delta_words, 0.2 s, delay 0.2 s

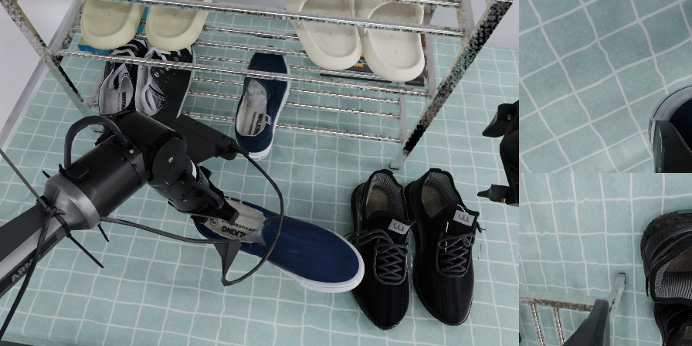R 350 494 275, 1 96 29, -18 29 -94, 89. L -83 547 224, 14 99 8, 84 -7 -54, 17. Camera 690, 0 89 46, 100 0 0

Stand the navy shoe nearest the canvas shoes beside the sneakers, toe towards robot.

R right 0 tipaway 0 open 1 L right 57 down 6 away 27 tipaway 2 cw 21 tipright 3 close 17
